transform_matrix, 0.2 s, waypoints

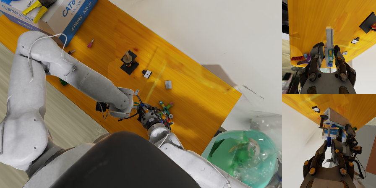R 311 111 208, 37 70 -61, -93 31 -20, 13. L 278 188 132, 13 11 -99, 85 50 17, 30. Camera 182 20 1039, 19 16 -97, 63 -78 0
right matrix: -0.046 -0.929 0.367 0.311 -0.643 0.309 0.701 0.111 -0.764 -0.204 -0.612 0.208; gripper: 0.013
left matrix: -0.514 0.848 0.125 0.278 0.857 0.503 0.113 0.188 0.033 0.166 -0.986 0.132; gripper: 0.030

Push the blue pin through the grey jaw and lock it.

right matrix: -0.047 -0.927 0.371 0.313 -0.644 0.312 0.699 0.111 -0.764 -0.206 -0.612 0.209; gripper: 0.000
left matrix: -0.514 0.848 0.125 0.278 0.857 0.503 0.114 0.188 0.034 0.166 -0.986 0.132; gripper: 0.016
